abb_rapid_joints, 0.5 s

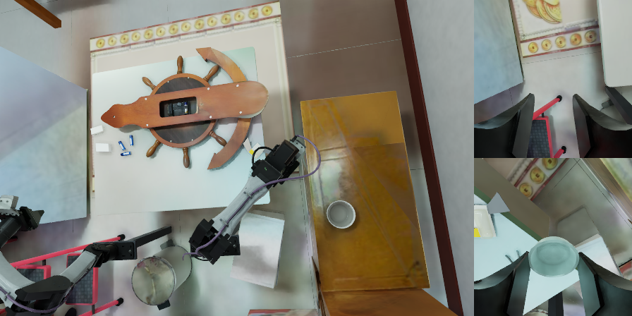R joints -45 113 88 -48 1 2, 292 -518 85, 21 -22 -95, -72 -69 0, 53. L joints 55 70 69 -60 30 60, 206 422 215, 64 5 -76, -15 -97 -19, 44. Camera 231 -523 1059, 12 16 -98, -8 -98 -17
T_ROB_R: MoveAbsJ [-44.6,112.5,88.5,-48.2,0.8,1.8], vmax, fine, tool0;
T_ROB_R: g_MoveTo 52.8;
T_ROB_L: MoveAbsJ [54.7,70.2,69.0,-60.1,29.7,59.9], vmax, fine, tool0;
T_ROB_L: g_MoveTo 44.4;

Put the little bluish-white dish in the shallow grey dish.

T_ROB_R: MoveAbsJ [-61.8,125.7,102.6,-46.1,0.4,0.4], vmax, fine, tool0;
T_ROB_R: g_MoveTo 37.9;
T_ROB_L: g_MoveTo 43.9;
